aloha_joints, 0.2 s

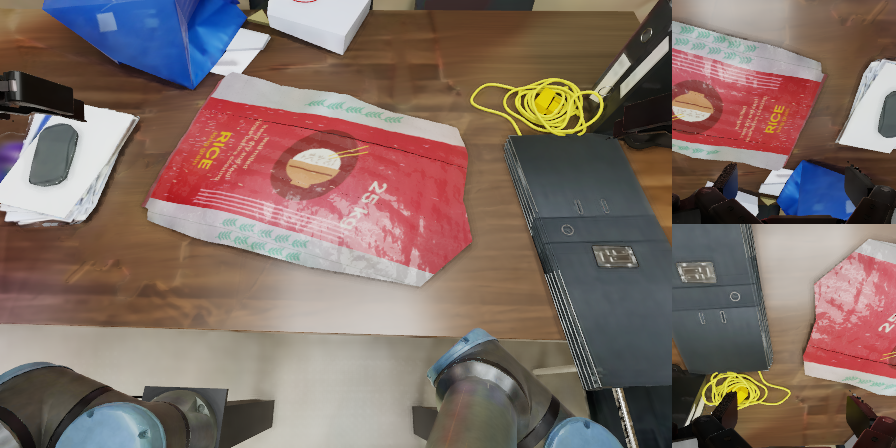R joints 44 -126 112 -96 -70 -41, 378 -371 401, 47 2 -88, 1 100 3, 88. L joints 73 -127 111 -104 -82 -14, 374 365 430, 51 -1 -86, 1 100 -1, 88. Camera 79 1 750, 43 3 -90, 3 -100 -2
[1.267, -2.214, 1.939, -1.817, -1.439, -0.252, 1.00, 0.766, -2.202, 1.947, -1.669, -1.215, -0.707, 1.00]

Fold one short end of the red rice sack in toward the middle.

[1.420, -2.059, 1.910, -1.897, -1.575, -0.102, 0.94, 0.766, -2.202, 1.947, -1.669, -1.215, -0.707, 1.00]
